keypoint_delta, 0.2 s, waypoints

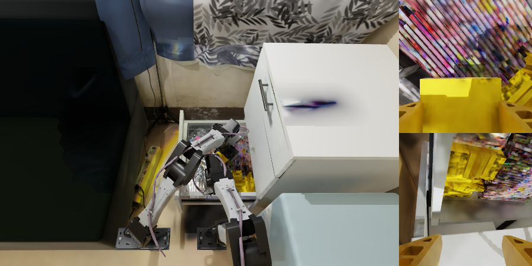R 153 910 332, 43 85 30, -29 -19 94, 50. L 159 991 523, 25 96 15, 70 -8 -71, 59. Camera 1299, 2 84 54, 100 -2 0

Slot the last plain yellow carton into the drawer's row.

R483505489515490517511478522 L480462505520484497530504466
